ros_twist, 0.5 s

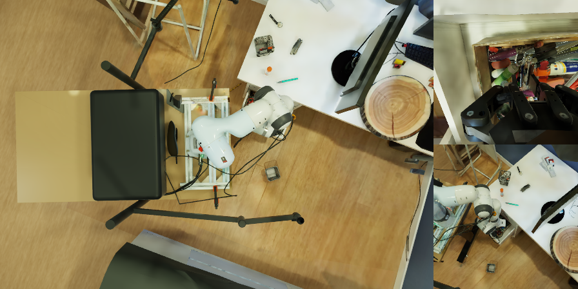R 342 170 -291, 3 7 -100, -91 41 0, 28. Camera 49 -12 1982, -2 0 -100, 100 -3 -2

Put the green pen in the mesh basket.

twist: {linear: {x: 0.009, y: 0.011, z: 0.260}, angular: {x: -0.07, y: 0.06, z: -0.18}}
gripper: {position: 0.028}
